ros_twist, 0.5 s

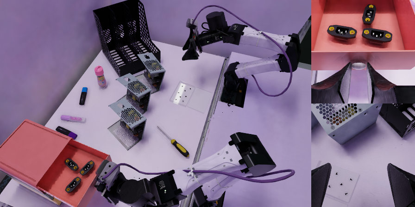R 266 -277 188, 87 28 -40, 25 -96 -13, 82. L 339 428 204, 98 -8 -20, -8 -100 0, 21. Camera 84 595 942, 21 -57 -80, -94 -35 0

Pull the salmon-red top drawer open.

right_twist: {linear: {x: 0.000, y: 0.000, z: 0.000}, angular: {x: 0.00, y: 0.00, z: 0.00}}
right_gripper: {position: 0.082}
left_twist: {linear: {x: -0.012, y: 0.011, z: 0.007}, angular: {x: 0.02, y: -0.03, z: 0.05}}
left_gripper: {position: 0.000}
